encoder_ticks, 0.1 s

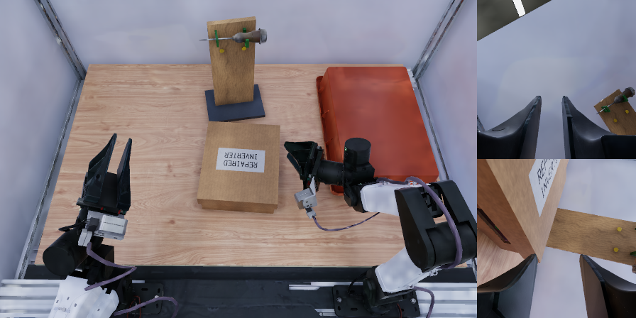R joints 12 90 29 36 -55 -113, 345 -111 123, 34 91 -24, 4 24 97, 45. L joints -11 19 14 57 21 27, 183 226 408, 51 -46 73, 0 -85 -53, 22. Camera -164 10 947, 51 2 -86, 1 -100 -1
2185,3075,2380,2459,1419,757,45,1925,2266,2208,2695,2290,2351,22

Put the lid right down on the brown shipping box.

2159,2966,2436,2285,1395,810,46,1925,2266,2208,2695,2290,2351,22
